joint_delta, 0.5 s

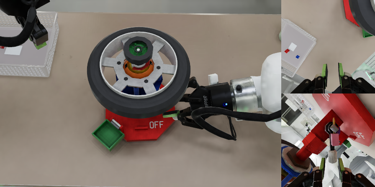R joints 107 -67 -91 -156 39 166 11, 349 -60 106, -6 97 -24, -69 -22 -69, 28. L joints -49 -20 23 -119 9 100 24, 428 235 286, 1 0 -100, -78 -62 0, 23. Camera -13 -8 861, 47 2 -88, 2 -100 -1

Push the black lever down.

R546532509550578482654501 L500500500500500500500501
